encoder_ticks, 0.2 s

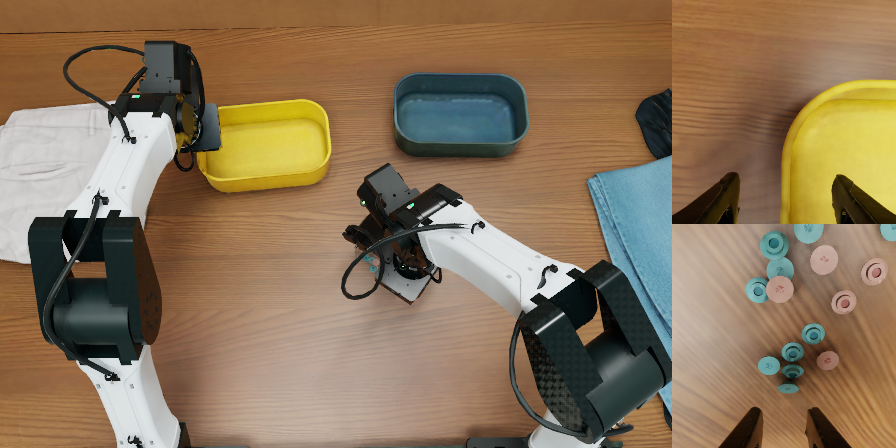R joints 33 106 66 -51 1 -21, 270 -85 35, 0 -3 -100, 80 -60 2, 20. L joints -1 122 93 -37 -3 -6, 502 243 77, 42 4 -91, 8 -100 0, 42. Camera 31 29 905, 35 -1 -94, -3 -100 0
2425,3259,2804,1463,2060,1813,20,2032,3432,3109,1623,2016,1982,42

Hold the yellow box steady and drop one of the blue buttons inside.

2423,3264,2793,1474,2058,1810,19,2033,3442,3070,1643,2018,1987,42
